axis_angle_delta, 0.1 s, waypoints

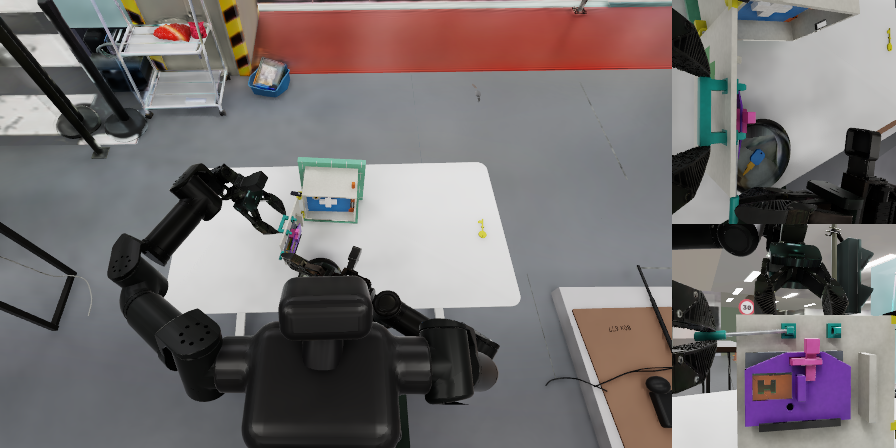R 364 141 174, 47 88 -2, 0 -3 -100, 8. L 477 158 179, -17 -63 -76, -97 24 3, 63. Camera -122 -30 1256, 49 1 -87, 1 -100 -1

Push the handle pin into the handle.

right position: 0.5 -0.2 0.5; rotation: -0.98 0.21 0.00 5.9; gripper: 0.1
left position: 0.0 0.1 0.0; rotation: -0.77 0.07 -0.63 0.7; gripper: 2.2
